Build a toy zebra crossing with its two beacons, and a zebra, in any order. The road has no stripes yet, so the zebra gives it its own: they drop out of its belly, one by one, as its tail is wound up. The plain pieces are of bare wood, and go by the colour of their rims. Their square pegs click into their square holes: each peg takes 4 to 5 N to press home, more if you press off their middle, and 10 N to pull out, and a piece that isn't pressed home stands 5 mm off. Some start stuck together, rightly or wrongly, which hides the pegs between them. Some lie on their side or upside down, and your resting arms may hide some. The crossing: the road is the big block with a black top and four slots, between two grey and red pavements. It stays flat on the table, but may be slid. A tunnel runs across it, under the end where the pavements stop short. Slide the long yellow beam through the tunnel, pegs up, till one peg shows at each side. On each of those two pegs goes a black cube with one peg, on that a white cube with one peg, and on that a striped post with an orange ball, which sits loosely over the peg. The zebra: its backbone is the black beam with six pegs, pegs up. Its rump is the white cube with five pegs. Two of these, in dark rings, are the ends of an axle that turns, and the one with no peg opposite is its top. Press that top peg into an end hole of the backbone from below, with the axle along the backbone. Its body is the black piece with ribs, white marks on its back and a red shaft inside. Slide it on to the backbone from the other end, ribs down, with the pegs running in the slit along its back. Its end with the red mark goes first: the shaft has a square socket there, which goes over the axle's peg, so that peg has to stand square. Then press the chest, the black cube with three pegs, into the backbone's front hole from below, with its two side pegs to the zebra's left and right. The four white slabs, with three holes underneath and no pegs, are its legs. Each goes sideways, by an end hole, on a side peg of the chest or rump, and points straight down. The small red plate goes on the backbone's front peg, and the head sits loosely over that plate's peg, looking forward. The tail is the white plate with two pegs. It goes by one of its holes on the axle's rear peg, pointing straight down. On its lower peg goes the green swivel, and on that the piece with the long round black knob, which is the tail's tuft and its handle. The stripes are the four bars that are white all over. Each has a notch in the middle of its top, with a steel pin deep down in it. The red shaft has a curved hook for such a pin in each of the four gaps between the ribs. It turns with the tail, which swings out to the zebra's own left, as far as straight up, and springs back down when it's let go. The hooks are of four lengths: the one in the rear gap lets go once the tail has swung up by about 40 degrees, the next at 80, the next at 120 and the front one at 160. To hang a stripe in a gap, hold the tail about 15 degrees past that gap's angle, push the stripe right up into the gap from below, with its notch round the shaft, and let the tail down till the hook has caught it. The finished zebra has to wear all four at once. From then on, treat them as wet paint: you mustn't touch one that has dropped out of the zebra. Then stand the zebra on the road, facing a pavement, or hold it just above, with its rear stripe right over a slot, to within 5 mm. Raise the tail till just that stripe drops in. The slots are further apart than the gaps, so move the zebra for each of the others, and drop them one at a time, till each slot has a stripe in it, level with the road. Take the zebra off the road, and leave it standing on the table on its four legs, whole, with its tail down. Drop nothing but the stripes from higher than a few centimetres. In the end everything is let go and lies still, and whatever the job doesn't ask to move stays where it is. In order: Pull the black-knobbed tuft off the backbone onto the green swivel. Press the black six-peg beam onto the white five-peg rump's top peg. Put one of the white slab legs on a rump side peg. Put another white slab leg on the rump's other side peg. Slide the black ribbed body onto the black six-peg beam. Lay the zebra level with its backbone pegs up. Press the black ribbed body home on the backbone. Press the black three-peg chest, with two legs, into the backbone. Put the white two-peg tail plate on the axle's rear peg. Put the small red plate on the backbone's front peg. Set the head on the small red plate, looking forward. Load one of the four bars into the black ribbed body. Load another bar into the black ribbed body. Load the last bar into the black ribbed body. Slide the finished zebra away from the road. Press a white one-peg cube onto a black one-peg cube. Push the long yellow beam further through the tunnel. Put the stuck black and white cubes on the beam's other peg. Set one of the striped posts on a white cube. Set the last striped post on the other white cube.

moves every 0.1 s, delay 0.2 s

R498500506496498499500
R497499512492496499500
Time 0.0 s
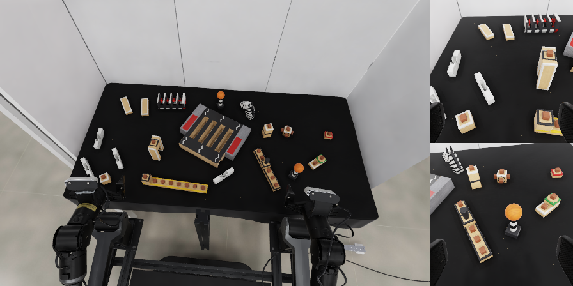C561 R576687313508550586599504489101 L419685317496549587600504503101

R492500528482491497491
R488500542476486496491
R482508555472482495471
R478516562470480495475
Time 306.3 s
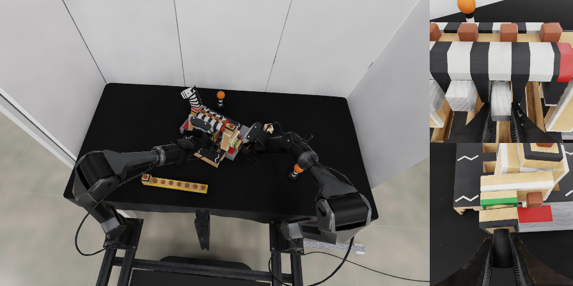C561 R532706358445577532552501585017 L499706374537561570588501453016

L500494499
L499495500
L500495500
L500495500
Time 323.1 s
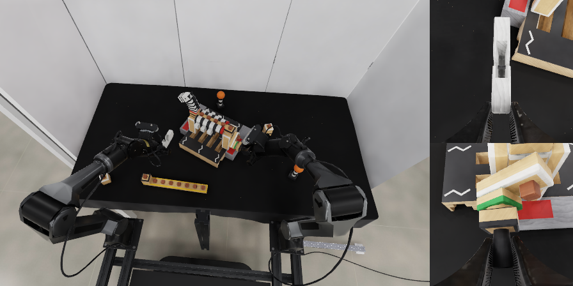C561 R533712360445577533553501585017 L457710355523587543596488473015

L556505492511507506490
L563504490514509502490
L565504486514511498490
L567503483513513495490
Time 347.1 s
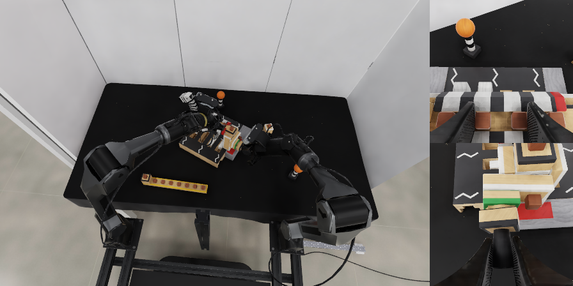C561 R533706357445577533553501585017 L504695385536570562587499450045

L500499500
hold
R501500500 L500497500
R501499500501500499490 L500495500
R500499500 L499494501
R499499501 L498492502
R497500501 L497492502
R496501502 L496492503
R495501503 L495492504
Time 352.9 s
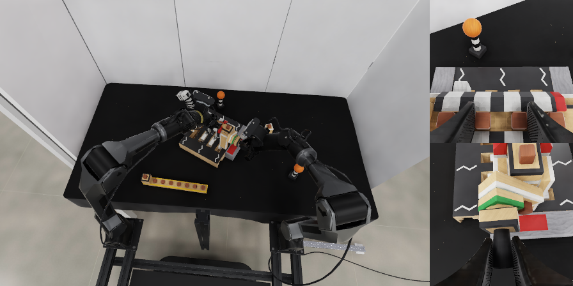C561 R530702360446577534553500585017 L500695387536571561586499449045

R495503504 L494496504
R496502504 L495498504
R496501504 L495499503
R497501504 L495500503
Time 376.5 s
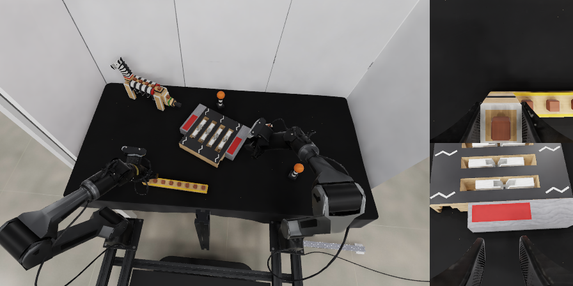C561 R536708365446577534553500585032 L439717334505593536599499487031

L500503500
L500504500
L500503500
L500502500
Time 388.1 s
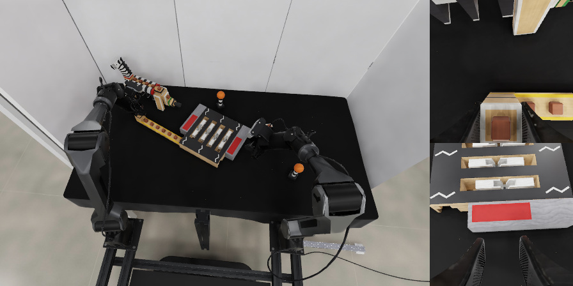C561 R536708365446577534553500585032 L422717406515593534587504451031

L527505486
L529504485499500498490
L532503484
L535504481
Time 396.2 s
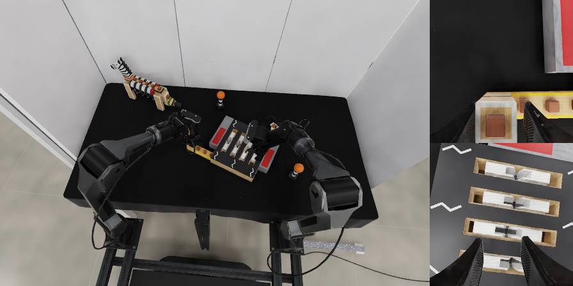C561 R541713363466592520520486597037 L483719372518592534588500453039

R537511521503472459509 L521498488
R537507527505472459507 L521499488
R535501534506473459506 L520499488
R532496539508473459500 L520500488
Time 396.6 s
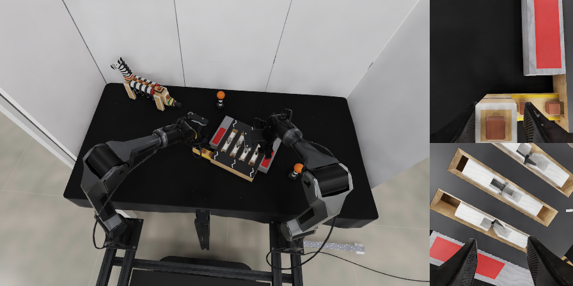C561 R552717368502599517480484597048 L489719369518592534588500453039

R526492544509474460500 L519499488
R520490546510475461500 L518499488
R513492540509480469500 L515499489
R508493533508485476500 L512499491
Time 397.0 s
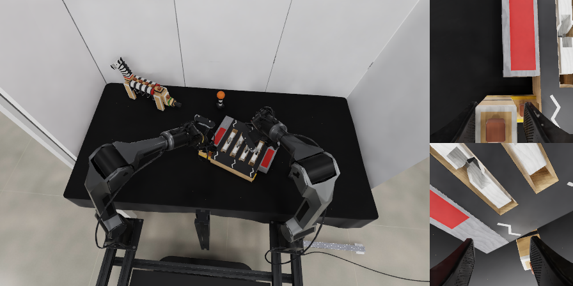C561 R560717381536588531446493584050 L495719367518592534588500453039

R504495520505491486500 L510499492
R501497512503496493500 L508499493499501500500
R500498506502499497500 L507500494
R500498504 L506500494
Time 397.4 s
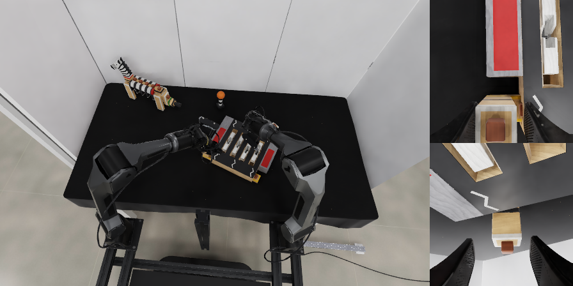C561 R562716388547578541434500575050 L499719365518592534588500453039

R500498503 L505499495
R501498503 L505499495
R501499502 L504499495
L503499496
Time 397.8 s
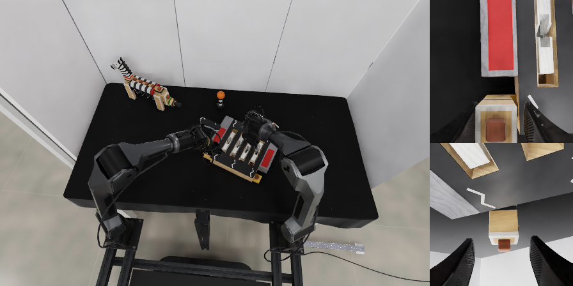C561 R562715389548577542434500575050 L500719365519592534588500453039

L502499496
L502499496
L502499496
L501500497
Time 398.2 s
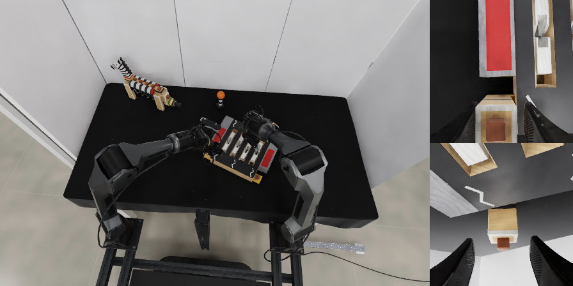C561 R562715389548577542434500575050 L500719364519592534588500453039

hold
hold
hold
R501503502500499500500 L500500500499500500516
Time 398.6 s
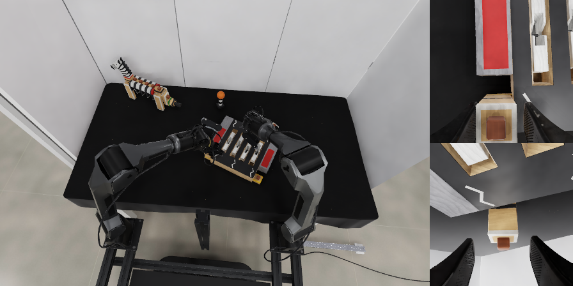C561 R562715389548577542434500575050 L500719364518592534588500452039

R503506504500498500500 L500500500499500500516
R508513508500497500500 L500500500500500500509
R511519511500496500500 L499499500
R515523512 L498493498
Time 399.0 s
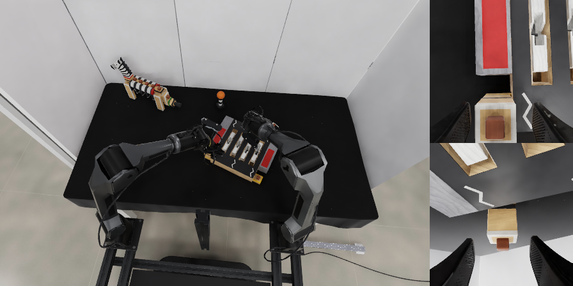C561 R562716390548576543433500574050 L500719364518593533588500452054

R515524512 L497487495
R512520509 L496475493
R509515507 L496464493500501499500
R507510504 L503461504500506496500
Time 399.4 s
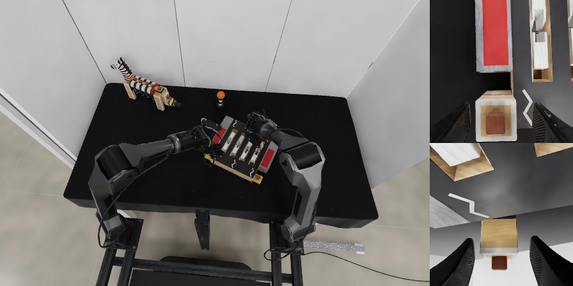C561 R566723394548576544431501573050 L500717362517593532588500453054

R505507502 L509463515500511494500
R504505501 L516473533501518490500
R503504500 L519482548502522487500
R503504500 L519493558505524485500
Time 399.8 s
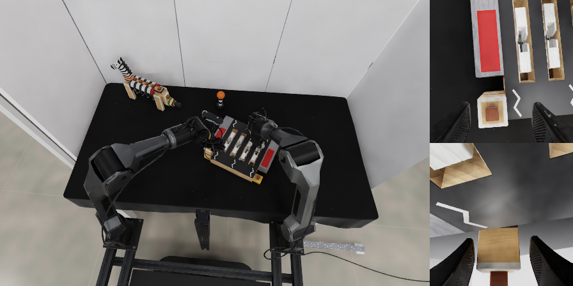C561 R568725395548576544431501572050 L503705366526592530583495444054

R503504499 L518497564509524483500
R502504499 L513498570514521481495
R502503499 L508499575517519481495
R501502499 L499502578520515481494
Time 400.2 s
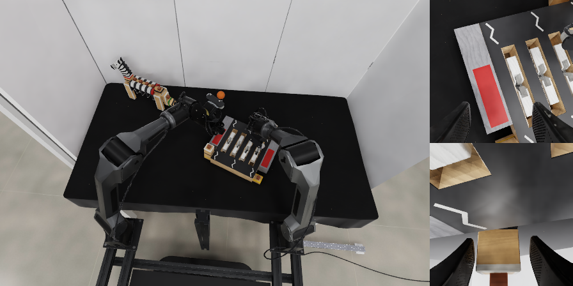C561 R568725395547576545431500572050 L508705385549584524564484425053

L492505579522512481500
L484513575523507483500
L479520571523503484500
L480525556520500488500
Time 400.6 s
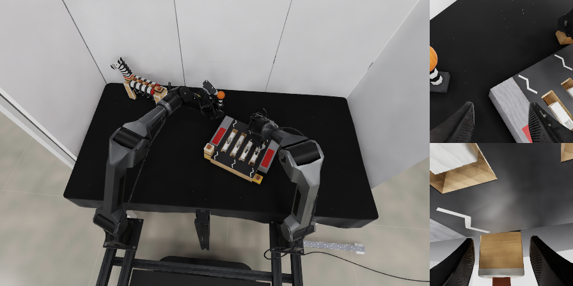C561 R568726395547576544431500572050 L507710409569566529548488413048

L484527542516498491500
L491518524511498495500
L495509513507498497500
L496502507503498499500
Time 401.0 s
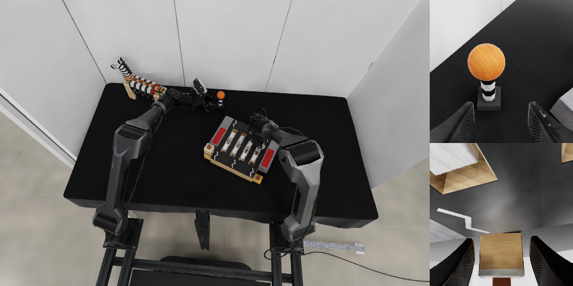C561 R568726395547576544431500572050 L502720424576552539546498411048

L496500504
R500500500500500500460 L496501503
R500500500500500500460 L496501503
R500500500500500500463 L496500503
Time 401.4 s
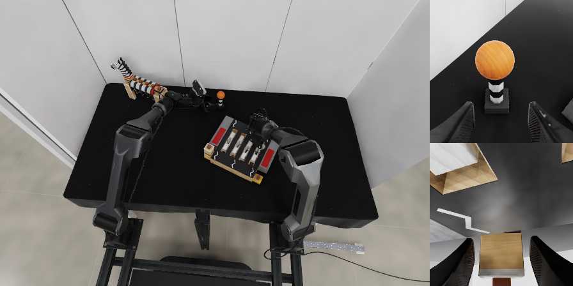C561 R568726395547576544431500572037 L502720425577550540546500411048

R500499500500500500470 L496500503
R500499500500500500470 L496501502
R500499500500500500470 L497501502
L498500501
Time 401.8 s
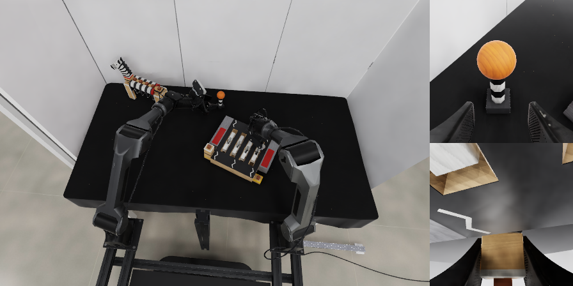C561 R568726395547576544431500572031 L502720425576550541547501412048

hold
hold
hold
hold
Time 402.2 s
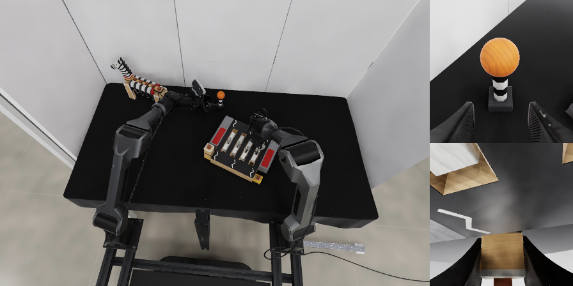C561 R568726395547576544431500572031 L501720426576550542548501412048

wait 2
R500495500
R500490500
R502474497
R503459495
R497449480500498499490
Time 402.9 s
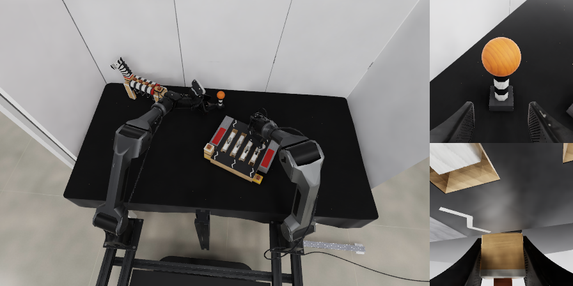C561 R568724395547577544431501572031 L501720426576550542548500412048

R491447466500496498490
R477461446499492497490
R465478432498489497490
R461497423498487498490
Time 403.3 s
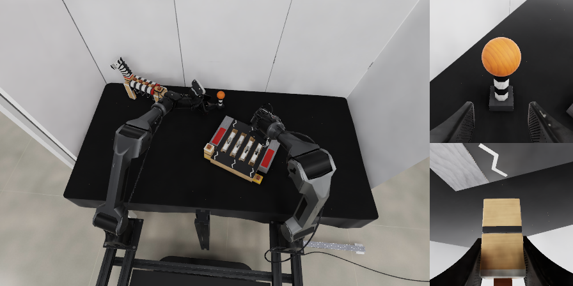C561 R566707386546575547428500570031 L501720426576550542548500412048

R463507420498488500490
R471516419499487501490
R478520419499486502490
R489524431499488503490
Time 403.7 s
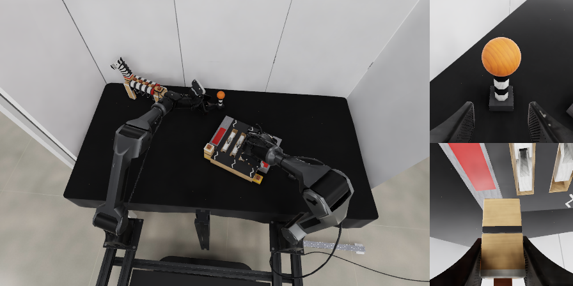C561 R553707361539575553417503556031 L501720426576550542548500412048

R496524445499490503490
R500520467500495502490
R500516483500497502490
R498510493
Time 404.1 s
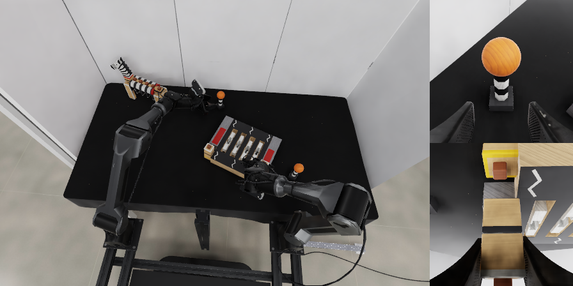C561 R551714341531576557411502545031 L501720426576550542548500412048

R497505498
R497501500
R497500500
hold
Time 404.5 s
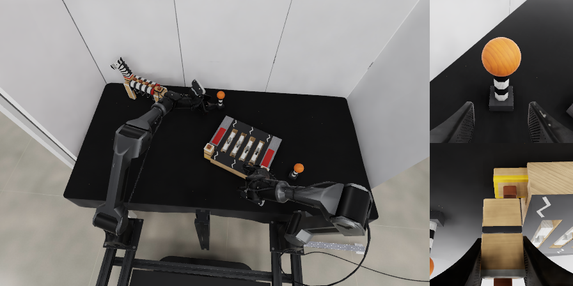C561 R551717340530577556411501546031 L501720426576550542548500412048

hold
hold
hold
hold
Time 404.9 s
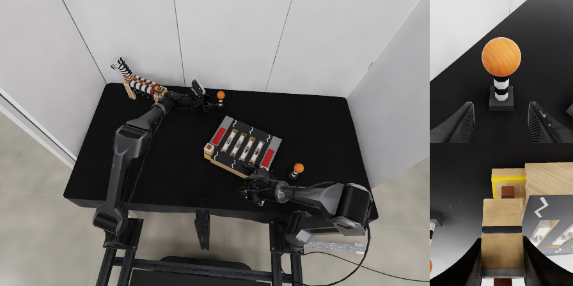C561 R551717340529577557411501545031 L501720426576550542548500412048

hold
R500501500
R500502500
R499503501
R498504501
R498504501
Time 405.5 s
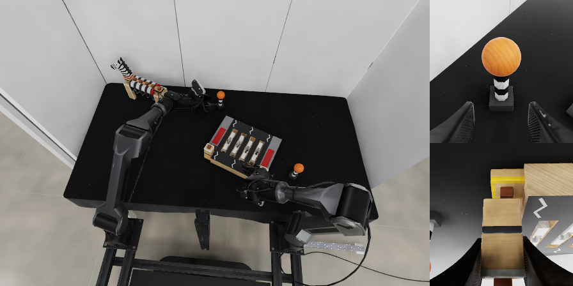C561 R550717340528577557410500544031 L501720426576550542548500412048

R499505501
R500505500
R501505500
R501505500
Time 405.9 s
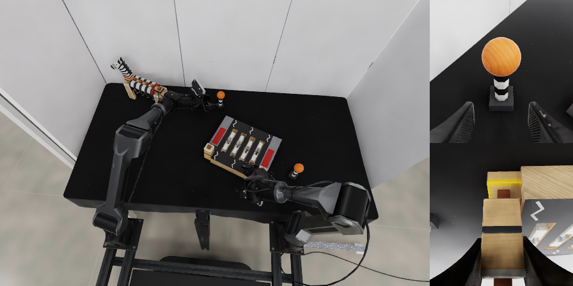C561 R550718340528577557410500544031 L501720426576550542548500412048

R500505500
R500504500
R500504500
R499504500
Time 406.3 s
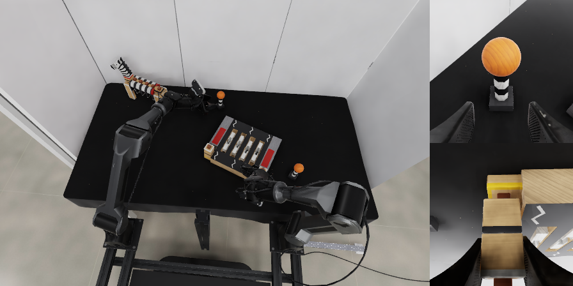C561 R550719340528577558410500544031 L501720426576550542548500412048

R499504500
R499504500
R499504499
R499504499
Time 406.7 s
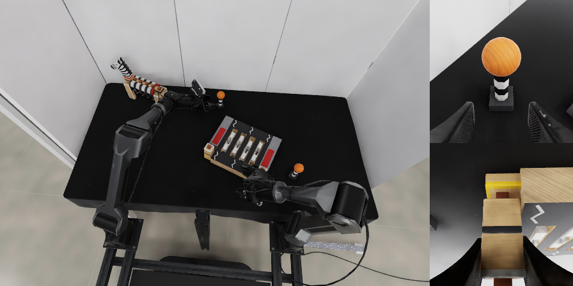C561 R550719340528576558410500544031 L501720426576550542548500412048

R499504499
R499504499
R499504499
R499504499
R499504499
R499504499
R499504499
R499504499
R499504499
R499504499
R499504499
R499504499
R499504498
R498504497
R497504497
R497504496
R497504496
R497504496
R497504496
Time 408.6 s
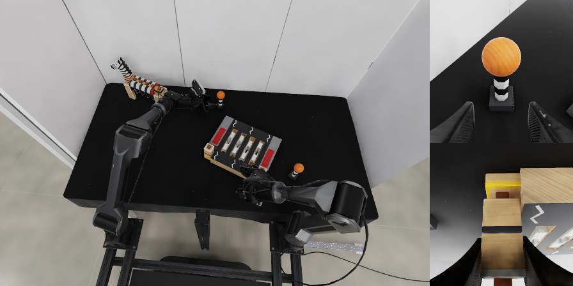C561 R550719340529576559410500544031 L501720426576550542548500412048

R498504497
R499502497
R499502497
R499502497
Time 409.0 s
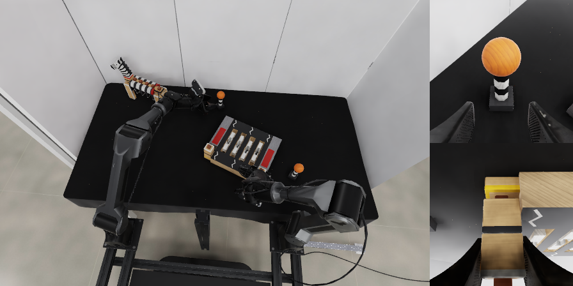C561 R549720340529576558410501544031 L501720426576550542548500412048

R499501498
R499501498
R499501498
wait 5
R500501500
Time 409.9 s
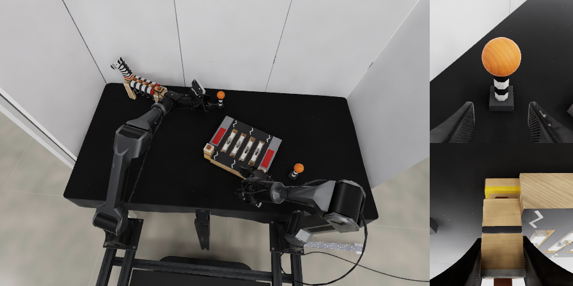C561 R549720340529576558410501544031 L501720426576550542548500412048

R501503499499500499490
R502507498498501499490
R504510496497501498490
R506512495497501498490
R508515494497501497490
R509516493497500496490
R509516493498500496490
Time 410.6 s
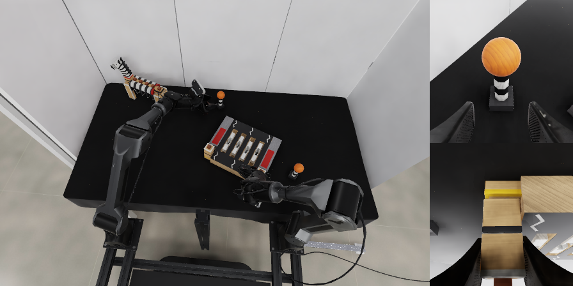C561 R549721339530577557411501546031 L501720426576550542548500412048

R508513494498499495490
R507512494497499494490
R507511495494499495490
R507511496492499496490
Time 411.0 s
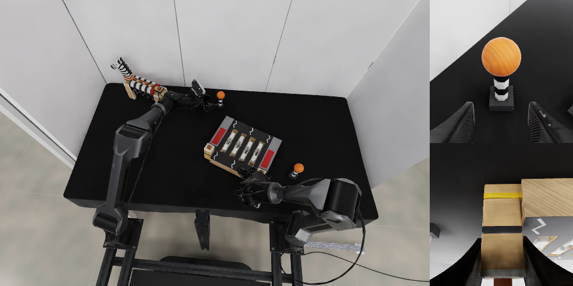C561 R549722339531576558411501546031 L501720426576550542548500412048

R508512495492498498490
R508512495493498500490
R508512494495498501490
R508513494497499501490
